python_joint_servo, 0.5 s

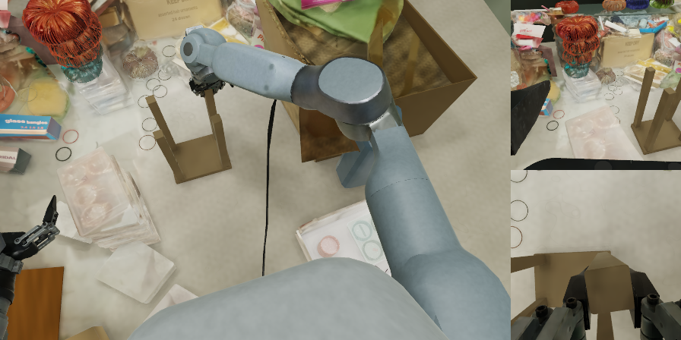R joints 21 83 -79 43 144 -40 44, 707 -50 283, 30 1 -96, 2 -100 0, 25. L joints 100 -63 -74 -135 -40 34 25, 417 337 536, 94 -24 -26, -25 -97 1, 101. Camera 90 0 1186, 36 -11 -93, -30 -96 0
right.servo_j([0.358, 1.451, -1.374, 0.756, 2.508, -0.694, 0.767])
right.gripper.move(0.025)
left.servo_j([1.750, -1.107, -1.294, -2.356, -0.696, 0.600, 0.436])
left.gripper.move(0.101)

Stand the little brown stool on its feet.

right.servo_j([0.437, 1.274, -1.388, 1.163, 2.384, -0.489, 0.774])
right.gripper.move(0.000)
